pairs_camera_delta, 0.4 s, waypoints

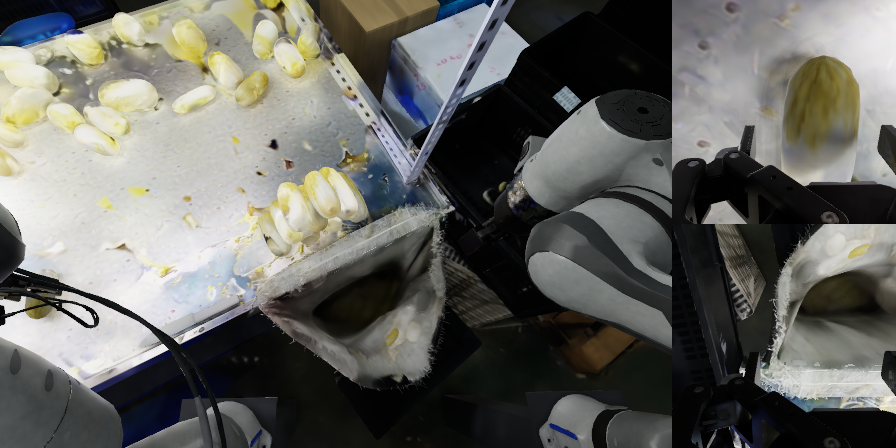R 274 27 629, 0 38 93, -89 42 -17, 88. L -684 164 801, 1 39 92, -99 12 -4, 88. Camera 830, 0 -38 -92

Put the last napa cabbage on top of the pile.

R: rotation rx=+0.1 ry=+0.0 rz=-0.1 grip=-1 | L: position x=-1 y=+2 z=+7 rotation rx=+0.3 ry=-0.3 rz=+0.1 grip=-43
